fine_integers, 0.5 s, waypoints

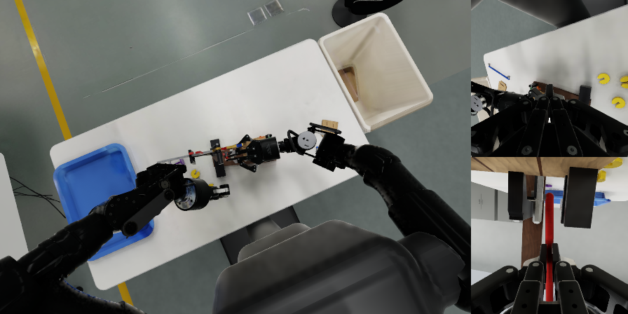R 329 38 129, 14 96 -22, -99 13 -7, 8. L 223 87 237, -19 -48 -86, 10 86 -50, 0. Camera 235 51 926, 11 -4 -99, -33 -94 0
32906,3805,12901,-12937,13936,9455,814,22349,8750,23741,-2208,-28788,7623,0

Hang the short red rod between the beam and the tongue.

33538,3793,13301,-13278,13443,8743,0,22430,8735,23744,-2155,-28790,7612,0
